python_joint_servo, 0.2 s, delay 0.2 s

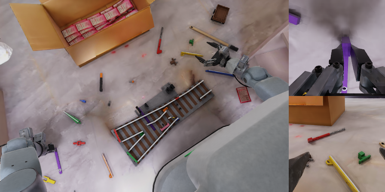R joints -82 72 38 65 16 27 -31, 414 -323 101, 92 28 -27, 29 -96 -1, 101. L joints 7 -39 91 -37 -83 29 29, 392 577 25, 0 0 -100, -24 -97 0, 12. Camera 151 199 1089, 21 -14 -97, -55 -84 0
right.servo_j([-1.423, 1.261, 0.670, 1.138, 0.273, 0.469, -0.544])
right.gripper.move(0.101)
left.servo_j([0.122, -0.680, 1.581, -0.641, -1.454, 0.501, 0.499])
left.gripper.move(0.012)

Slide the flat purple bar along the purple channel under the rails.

left.servo_j([-0.061, -0.496, 1.569, -1.022, -1.440, 0.640, 0.313])
left.gripper.move(0.000)
